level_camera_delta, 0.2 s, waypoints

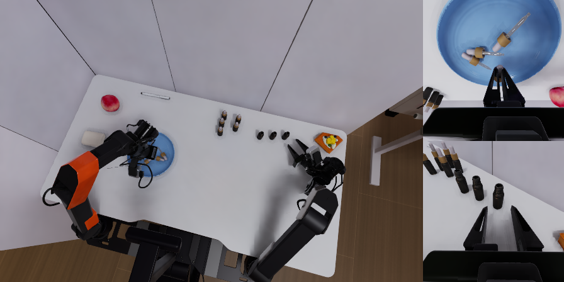R 344 979 304, -49 21 85, 87 -1 50, 40. L -255 965 265, 4 98 19, -97 0 24, 5. Camera 1021, 0 95 31, 100 0 0

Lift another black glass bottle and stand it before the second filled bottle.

R498500502499501499501 L501499500500500499495
